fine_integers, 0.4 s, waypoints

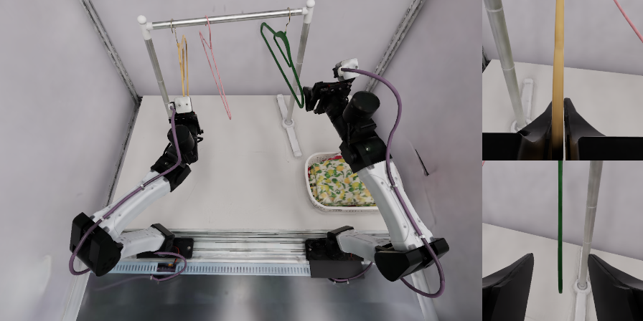R 369 -182 441, 95 31 4, 31 -95 -1, 50. L 370 202 328, 99 14 3, 14 -99 1, 5. Camera -166 12 960, 49 2 -87, 1 -100 -2
36927,-18181,44111,-20056,-3034,-20800,4976,37003,20227,32809,-21209,-1599,-21791,471

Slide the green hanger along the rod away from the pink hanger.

35683,-18263,42827,-20713,-3238,-20314,5012,37008,20224,32853,-21316,-1565,-21740,0
